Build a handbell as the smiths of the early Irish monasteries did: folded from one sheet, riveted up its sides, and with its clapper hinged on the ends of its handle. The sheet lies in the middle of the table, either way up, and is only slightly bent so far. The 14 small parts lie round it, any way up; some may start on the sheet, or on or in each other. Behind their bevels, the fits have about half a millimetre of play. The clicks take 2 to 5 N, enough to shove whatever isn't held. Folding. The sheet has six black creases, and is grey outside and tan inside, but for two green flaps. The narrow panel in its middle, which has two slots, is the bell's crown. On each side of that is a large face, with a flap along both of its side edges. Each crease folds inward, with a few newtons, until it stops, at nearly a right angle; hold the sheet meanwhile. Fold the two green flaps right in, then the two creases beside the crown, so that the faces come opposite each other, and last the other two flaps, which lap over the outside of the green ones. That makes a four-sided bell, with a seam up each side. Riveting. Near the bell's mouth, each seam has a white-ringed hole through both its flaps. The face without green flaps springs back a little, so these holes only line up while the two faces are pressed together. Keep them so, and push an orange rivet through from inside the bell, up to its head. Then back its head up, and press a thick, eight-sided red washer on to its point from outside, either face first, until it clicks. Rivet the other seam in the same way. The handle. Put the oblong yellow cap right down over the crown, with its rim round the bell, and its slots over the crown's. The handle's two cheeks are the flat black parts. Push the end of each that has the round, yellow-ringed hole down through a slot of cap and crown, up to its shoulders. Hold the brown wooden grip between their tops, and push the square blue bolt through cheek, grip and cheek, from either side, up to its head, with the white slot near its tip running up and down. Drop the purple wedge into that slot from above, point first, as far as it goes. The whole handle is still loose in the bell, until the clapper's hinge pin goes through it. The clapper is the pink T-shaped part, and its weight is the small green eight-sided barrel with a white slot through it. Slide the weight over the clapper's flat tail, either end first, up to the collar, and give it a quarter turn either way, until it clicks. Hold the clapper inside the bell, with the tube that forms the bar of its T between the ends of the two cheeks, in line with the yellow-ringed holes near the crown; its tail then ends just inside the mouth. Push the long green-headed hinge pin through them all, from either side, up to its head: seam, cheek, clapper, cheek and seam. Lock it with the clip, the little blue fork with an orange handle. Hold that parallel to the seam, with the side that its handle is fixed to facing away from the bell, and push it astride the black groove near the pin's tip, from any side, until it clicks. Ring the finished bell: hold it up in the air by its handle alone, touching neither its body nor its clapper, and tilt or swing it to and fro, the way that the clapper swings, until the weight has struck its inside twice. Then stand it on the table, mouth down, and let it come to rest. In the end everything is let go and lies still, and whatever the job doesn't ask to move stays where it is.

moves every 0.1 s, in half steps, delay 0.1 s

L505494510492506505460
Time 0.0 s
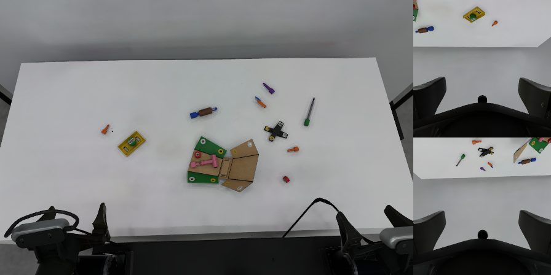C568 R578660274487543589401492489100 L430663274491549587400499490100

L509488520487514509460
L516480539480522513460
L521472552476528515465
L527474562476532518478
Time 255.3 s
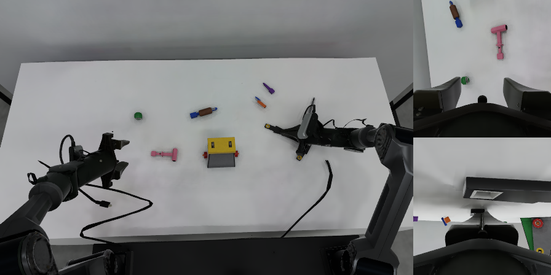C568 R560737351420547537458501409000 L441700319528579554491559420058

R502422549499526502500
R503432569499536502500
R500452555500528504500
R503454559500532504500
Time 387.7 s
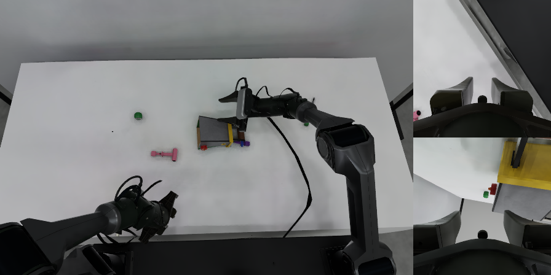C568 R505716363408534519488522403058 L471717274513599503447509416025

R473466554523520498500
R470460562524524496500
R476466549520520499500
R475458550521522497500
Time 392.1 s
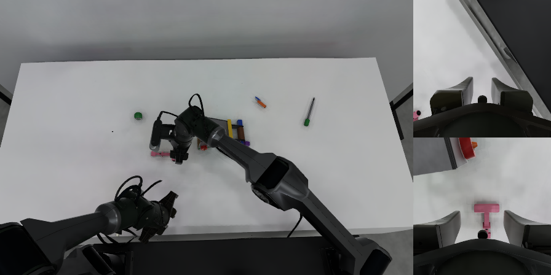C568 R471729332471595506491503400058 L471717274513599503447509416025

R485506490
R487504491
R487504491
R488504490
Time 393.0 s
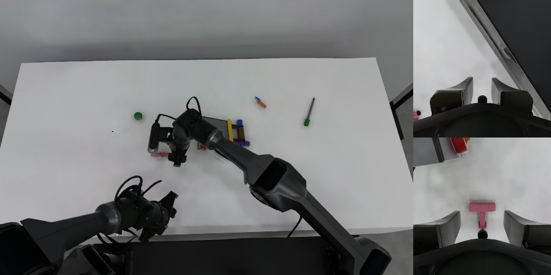C568 R469731331470595505492503400058 L471717274513599503447509416025

hold
hold
hold
hold
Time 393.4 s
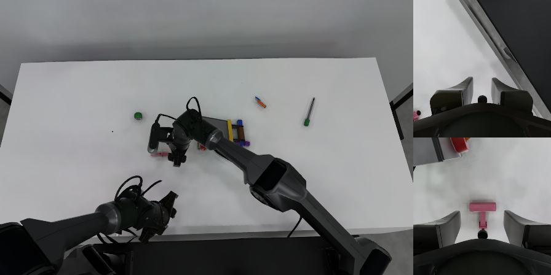C568 R469731331470595505492503400058 L471717274513599503447509416025

hold
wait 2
R496518502500498500500
R492542502
R492548502
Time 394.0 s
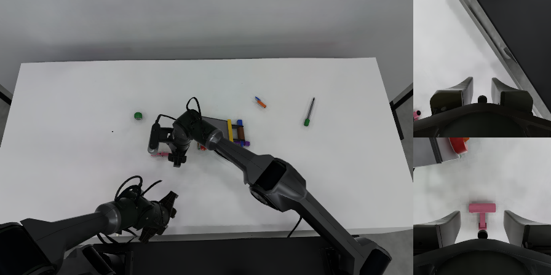C568 R469732331470595505492503400058 L471717274513599503447509416025

R493548500
R493532500
R492518502
R492508502
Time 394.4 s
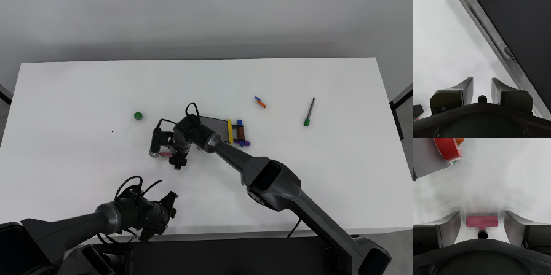C568 R469740331471596504491502400058 L471717274513599503447509416025

R493504503
R494502501
R494500501
R496500500500498500460
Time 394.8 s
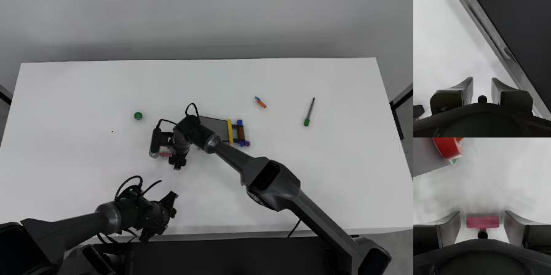C568 R468740331470595505491502400058 L471717274513599503447509416025

R496500500500498500460
R499502497498498499460
R503504495498498499460
R503502495498498499460
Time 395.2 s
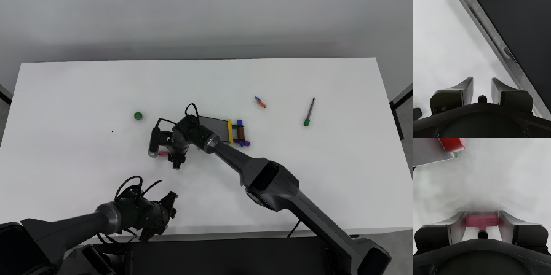C568 R467740331469595505492503400043 L471717274513599503447509416025

R504502498
hold
hold
hold
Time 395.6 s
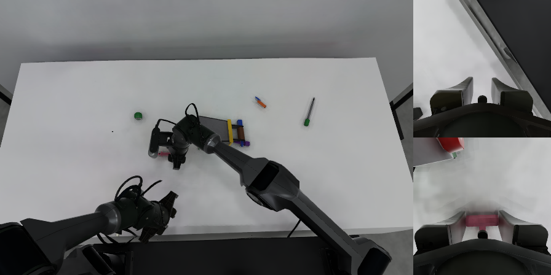C568 R467740331469595505492503400043 L471717274513599503447509416025

R503478499
R503456499
R517432496501502498490
R525412497504504498490
R521430501
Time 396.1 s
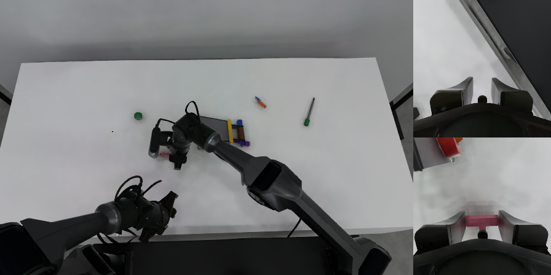C568 R470735329472596502493500400042 L471717274513599503447509416025

R522434502507504500490 L502498511505504496516
R534436496506504499490 L504498519509508494516
R543430492507504497490 L509496527515514491508
R531444501507504500490 L506496520512510493500
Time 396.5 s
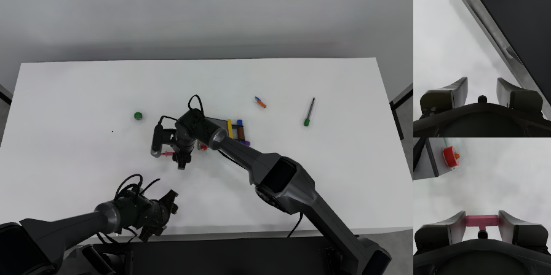C568 R476723325475597502493501400042 L472716277516599506445514418040

R533446500507504500490 L503496525516512494500
R543446492507504500490 L500496533519514493500
R555440485506504499490 L501494543523518494500
R537452498507504500490 L501496532518514495500
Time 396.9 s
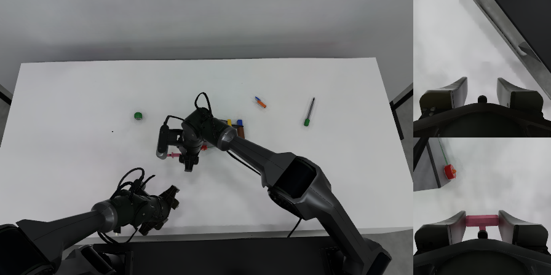C568 R481716322476597503493501400042 L473715281520597513441522423040

R541454495507504500490 L496494533520514499500
R551456487507504500490 L491494540523514501500
R562454478506504499490 L489492547528516501500
R562454478507504500490 L481488564536520504500
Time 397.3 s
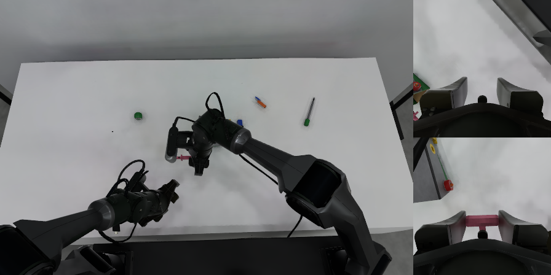C568 R491708316478598503493502400042 L472714288523594524435533432040

R562456478507504500490 L473488575540522509500
R541470491507504500490 L480492554529514507500
R518482505506502502490 L477494554528512511500
R505492515506502502490 L470496562530512517500
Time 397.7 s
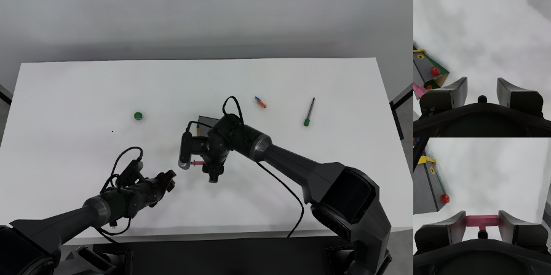C568 R498703312479598504492503400042 L469712298523590538429542444040

R502494516505502503490 L472498555525512516500
R502494516505504503490 L468496560526512519500
R502494516505504503490 L466496571528510523500
R500494512 L469494570528508520500
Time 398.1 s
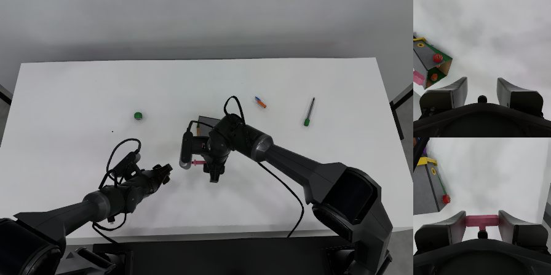C568 R498703312478598505492504400042 L464713307518585549421542455040

R500496507 L466494575528508523500
R500498504 L464496579527508525500
L467498574524510525500
L466500578526508526500
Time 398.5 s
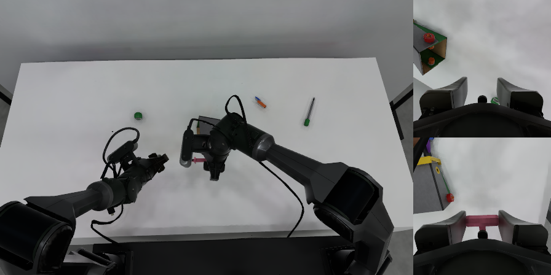C568 R498702313478597507491505400042 L459713317511580559415538463040

L464502582526508526500
L464502579524508525500
L464506582524510525500
L466512583525512528500
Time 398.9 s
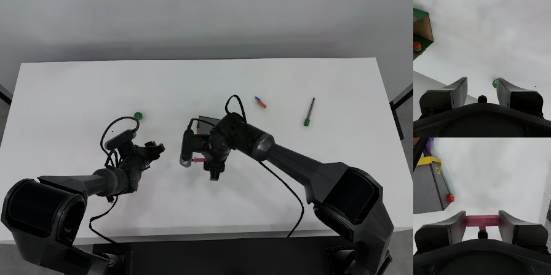C568 R498702313478597507491505401042 L451715330502573568409530470040

L467512581525512528500
L467516581525512528500
L465520580525512528500
L467522577524512525500
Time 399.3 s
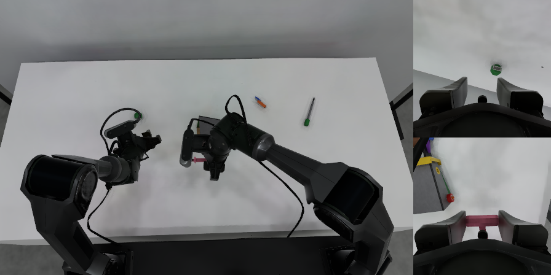C568 R498702313478597507491505401042 L445720343495565576404519478040

L468526572524514525500
L470528566523514524500
L473526556521512523500
L479520548519510519500
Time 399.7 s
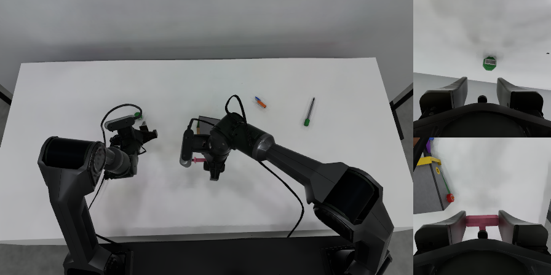C568 R498702313478597507491505401042 L440725352493557582402510485040

L484516540515508514500
L491514532511506509500
L495512526510506506500
L498510522508504505500
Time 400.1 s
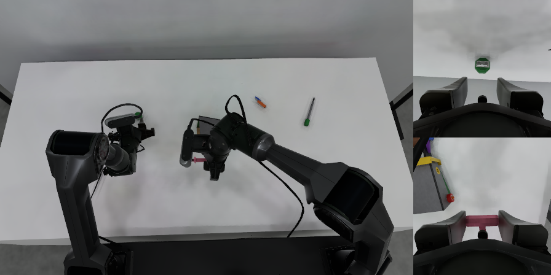C568 R498702313478597507491505401042 L437730357492551585401504488040

L497508519507504504500
L497508519507504504500
L497508519507504504500
L497508519507504504500
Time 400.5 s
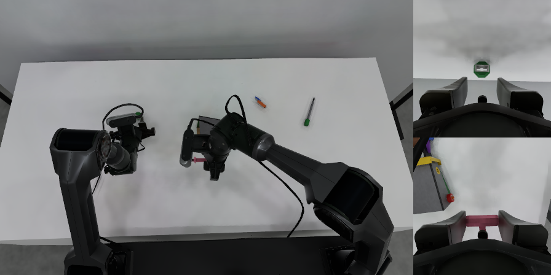C568 R498702313478597507491505401042 L436732359492550586401502490040

L499502513505502503500
L501498510
L500496507
L500496507
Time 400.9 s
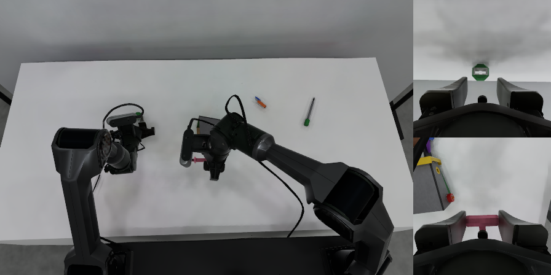C568 R498702313478597507491505401042 L436733361492549587400501490040

L500496507
L500496507
L501496506
L501496503
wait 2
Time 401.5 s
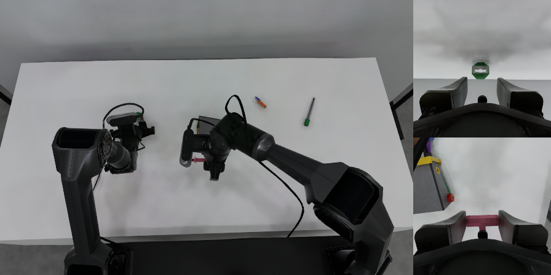C568 R498702313478597507491505401042 L436733361492548587400501490040

hold
R497492527509502501490 L499516516
R493484555517506504490 L499532531500502500500
R492490578525508506490 L500532529
R494500591526510507490 L500528519
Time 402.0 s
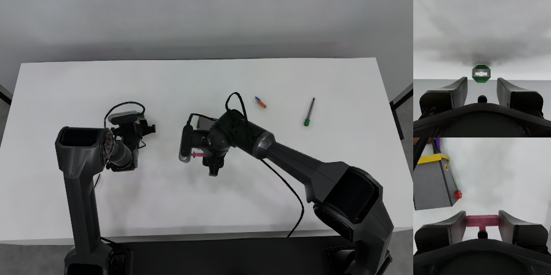C568 R497700319476596513489511401042 L436735365492547588400501491040

R494510591526510507490 L500524512
R496510566518506505490 L500518507
R495508568520504506490 L501516503
R493506574523504508490 L502514501
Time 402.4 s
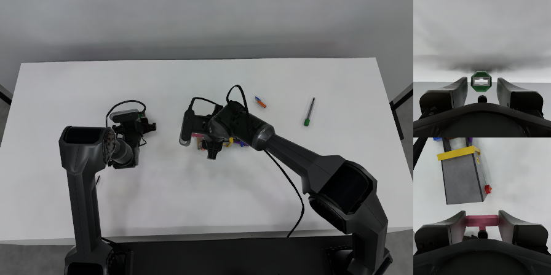C568 R497700332474593527484523404042 L436738368493546588400501491040

R492504587527506510490 L499514502
R495504568520506506490 L500514500
R496502569522504507490 L501512498
R495500575525504509490 L500510496
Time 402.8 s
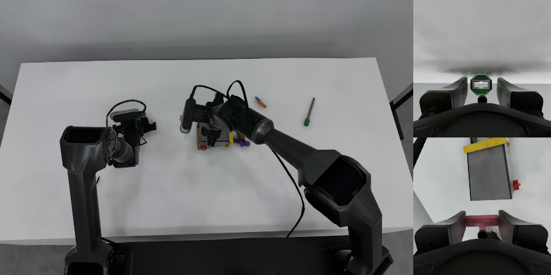C568 R496700344471587539480535408042 L435739368493546588400501491040

R494500587528504511490 L500508496
R497500564521502509490 L500508496
R497498564522500507490 L502506497
R496496573525500509490 L502506497
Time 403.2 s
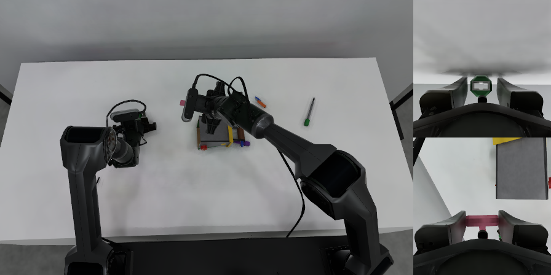C568 R496700356468580551477545414042 L435739368493547588400501491040

R494492584530500512490
R495490589532498513490 L498502499500500500460
R497488590534496514490 L498500499500500500460
R497488579530496512490 L500500500500500500473
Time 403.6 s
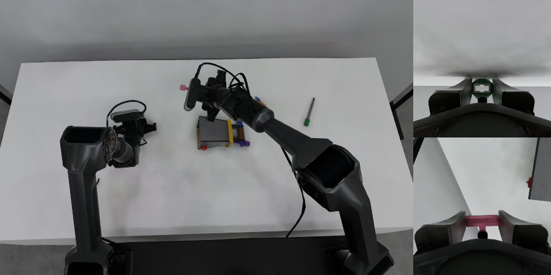C568 R495699372462567564474558423042 L435740368493548588400501491027

R495486578534494514490 L500500500500500500473
R493482581537490517490 L500500500500500500473
R492484564530490512490
R494484561532488513490
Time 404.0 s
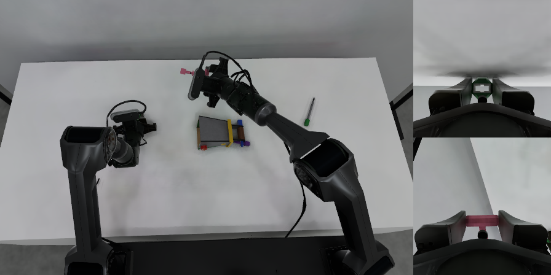C568 R495697383456553573471568433042 L435740368493548588400501491027

R495482563536484514490
R491482563540478516490 L500476500
R494486558539474518490 L503454499
R493492541536468518490 L494448498495494497490
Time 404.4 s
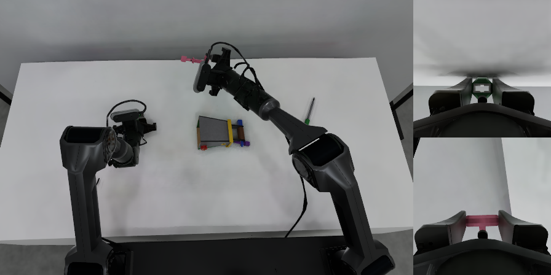C568 R495695394446534577471578445042 L435738368493548587400501492027

R492496528534466517490 L484454499491488496490
R494502510530462519490 L475480494480478490490
R494508498527460517490 L470502488472472484490
R497516482522456517490 L477512488468470479490
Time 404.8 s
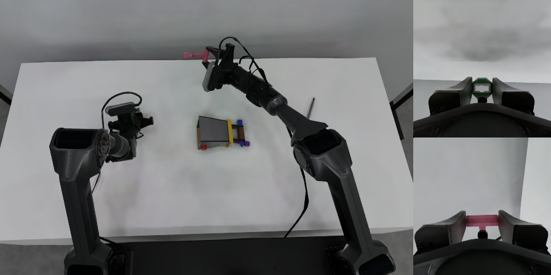C568 R495695400428512568472585456042 L432733367487556582402504482027

R501522472519456515490 L485510490469470475490
R507530459515454514490 L498506489472472470490
R510534452513454513490 L508504488473474468490
R512534448507458512490 L521500490475478465490
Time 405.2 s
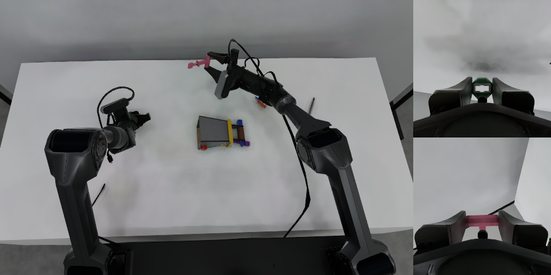C568 R496699396415501552476587458042 L431736365485570569406511468027

R512532451503464509490 L531498489474480462490
R506520466501476506490 L543492492477484459490
R500508481500488504490 L552488493478486457490
R497500491500494504490 L561482494480488454490
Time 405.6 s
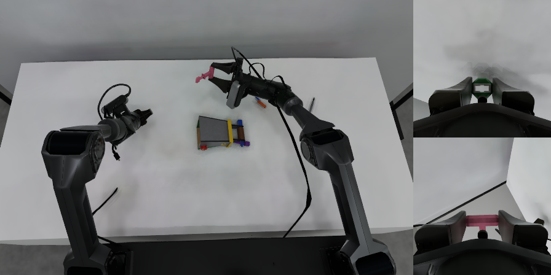C568 R499703389407496536480588457042 L437736363494582556413524456027

R496498495 L567478496483490453490
R496500495 L572470499484492451490
R498504496 L577464502486496451490
R498504496 L582456505487498449490
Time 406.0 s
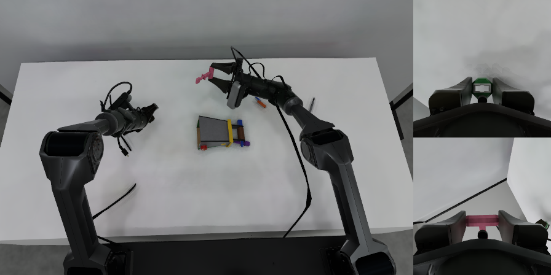C568 R498703389406495535479588457042 L448734362512588546424538448027

L584450506489500450490
L584444509490502449490
L584438509493504448490
L559452507495504463490
